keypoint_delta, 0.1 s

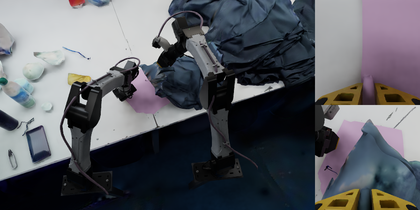R 2 704 598, -62 78 9, 41 23 88, 10. L -186 874 515, -17 97 18, 77 3 63, 9. Camera 890, -1 88 47, 100 1 0

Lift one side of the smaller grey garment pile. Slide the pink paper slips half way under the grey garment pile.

R500500500502501504498499496 L499497500497500499504501504
